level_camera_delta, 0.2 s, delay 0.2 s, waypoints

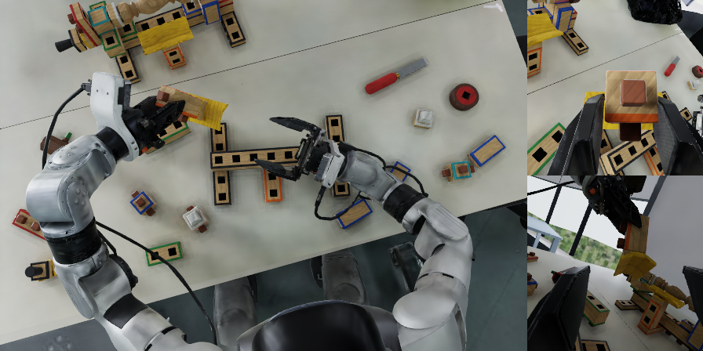R 7 678 169, -91 -36 21, 35 -41 84, 64. L -138 626 220, 58 46 68, 81 -46 -38, 31. Camera 834, 0 99 17, 100 0 0

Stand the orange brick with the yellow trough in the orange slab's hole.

R500500500500498499501 L529490477502515473469
